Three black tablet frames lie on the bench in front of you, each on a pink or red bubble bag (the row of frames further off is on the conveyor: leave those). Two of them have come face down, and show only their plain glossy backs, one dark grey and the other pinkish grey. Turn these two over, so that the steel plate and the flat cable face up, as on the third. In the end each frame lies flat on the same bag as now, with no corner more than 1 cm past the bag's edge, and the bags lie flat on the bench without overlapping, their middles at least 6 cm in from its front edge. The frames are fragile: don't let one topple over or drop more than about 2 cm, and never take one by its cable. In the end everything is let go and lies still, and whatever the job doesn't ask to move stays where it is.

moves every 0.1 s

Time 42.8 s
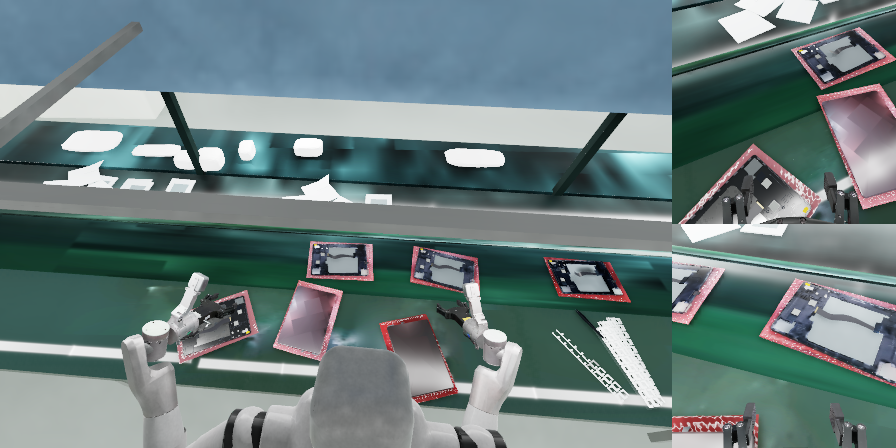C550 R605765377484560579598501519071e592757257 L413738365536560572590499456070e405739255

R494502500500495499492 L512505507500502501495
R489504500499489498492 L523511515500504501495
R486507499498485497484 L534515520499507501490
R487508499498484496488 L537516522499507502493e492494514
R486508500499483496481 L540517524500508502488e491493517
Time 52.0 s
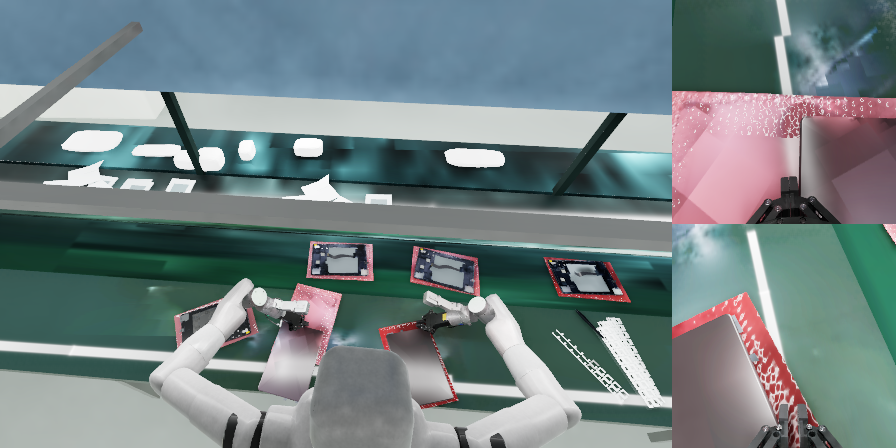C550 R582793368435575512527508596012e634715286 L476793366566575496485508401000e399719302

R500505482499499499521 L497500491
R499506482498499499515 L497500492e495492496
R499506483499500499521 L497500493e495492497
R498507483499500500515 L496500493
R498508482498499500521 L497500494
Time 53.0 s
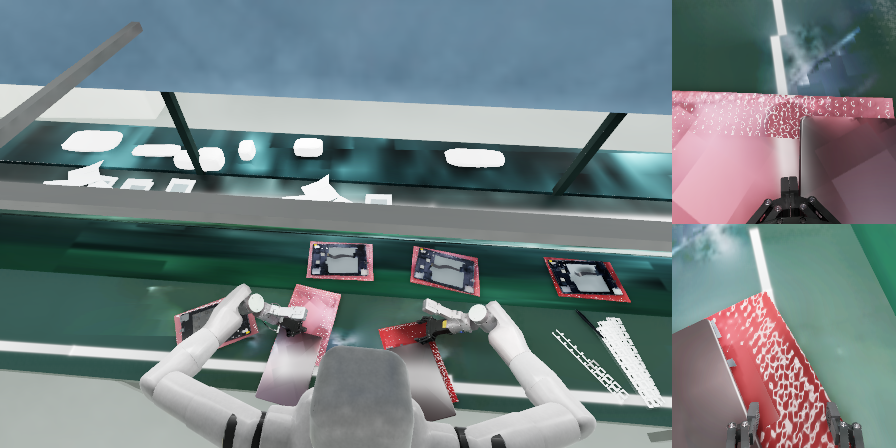C550 R580792362436576513526506596064e637711281 L475793361566575496485508401000e396716299

R501503496
R501503497
R501502497
R501502497
R501502497
R501502497
R497491498499502510500 L509489501493495493500
R493480498498504520500 L518479502487490485500
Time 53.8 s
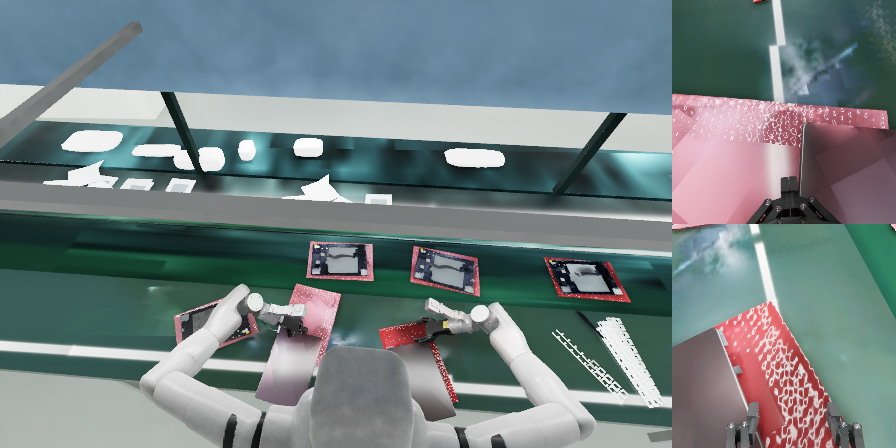C550 R579789361429569512527510596065e637712281 L477790361571570494490501400000e396716298

R493477497496508523500 L522474504485487482500
R492477494493510523500 L521475502483486481500
R491479487491512523500 L520475497481485481514
R490480483490514524500 L519477493480484481505
R490484475489515524493 L515479486480482480506
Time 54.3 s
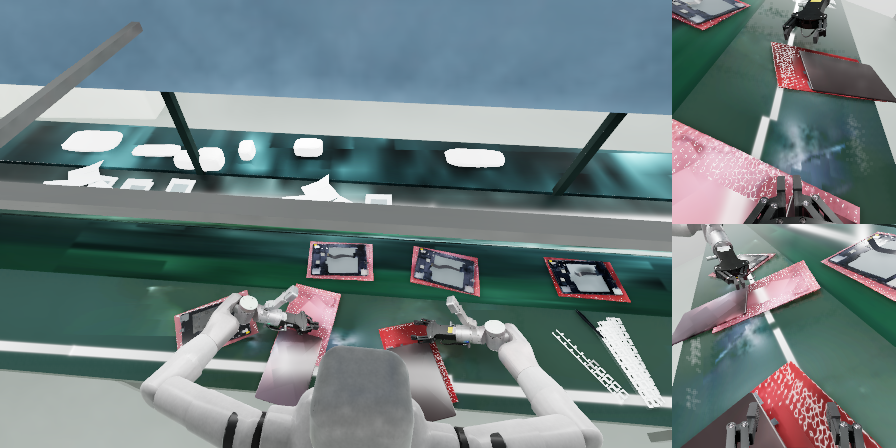C550 R573777357409534523536537586064e639712273 L488776359593538499512467406005e395718295

R490486470487516524493 L512481479479480480500
R492489461485517524489 L507486470480479480507
R493491455485518523493 L504487464480478479506
R496495447483518523489 L496493454480477478510
R498497441483518524492 L491497447482476478507
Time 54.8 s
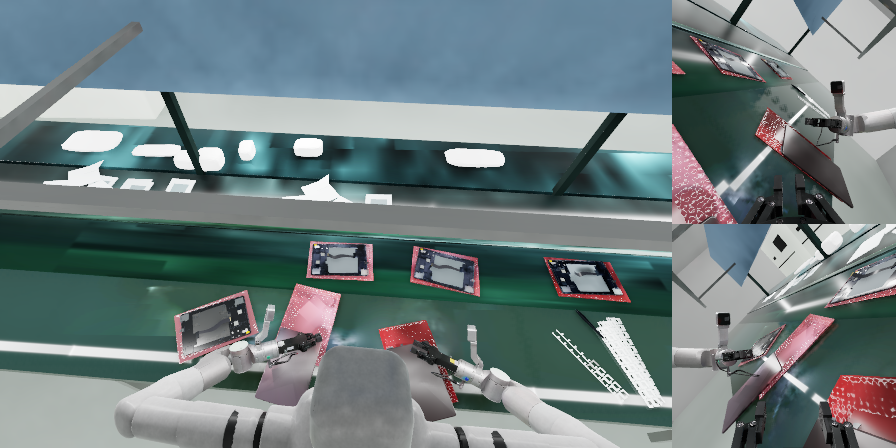C550 R569769338413502549535571560049e642706260 L490767344595502532524430432014e389713280

R502501437484517524489 L483504439483476478511
R505503435484516523493 L478505435484476478507
R509506437485515521490 L473511436485478480510
R511508438486514519493e495507477 L470512439487479481507e506520464
R512512442487514517494e487512452 L468517444489480483508e509523456
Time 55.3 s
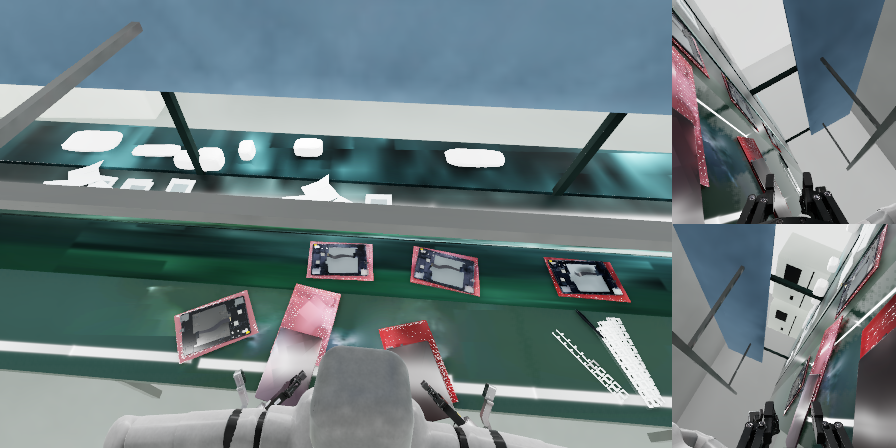C550 R573769309432485572516592535035e639705248 L476769314570480569515410459028e391714264

R516516443487515516500 L464519448490480485505
R520521441486518516500e440511381 L464523454489482487500
R529527436483523515500e399509359 L453527456488479487500e598493333
R535540440480529510500e400503384 L445540460482475491500e599489362
R537548447477533506500e414497421 L434553463476470495500e586485402
